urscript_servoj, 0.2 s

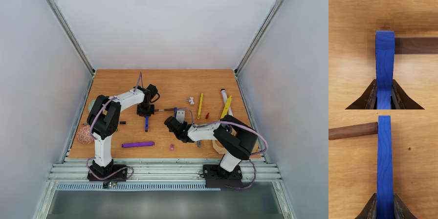R joints 54 99 40 4 33 45, 290 -71 30, 71 5 -70, -1 -100 -9, 14. L joints -30 118 84 -56 -1 -31, 330 114 34, 1 1 -100, 1 -100 -1, 14. Camera -107 4 858, 51 0 -86, 0 -100 0
servoj([0.9360, 1.7355, 0.6970, 0.0616, 0.5730, 0.7912]) # right
rq_move(217) # right
servoj([-0.5283, 2.0595, 1.4608, -0.9716, -0.0147, -0.5467]) # left
rq_move(217) # left

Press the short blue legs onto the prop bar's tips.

servoj([0.9654, 1.7745, 0.7438, -0.0140, 0.6157, 0.7893]) # right
rq_move(255) # right
servoj([-0.5304, 2.0511, 1.4481, -0.9555, -0.0014, -0.5425]) # left
rq_move(255) # left
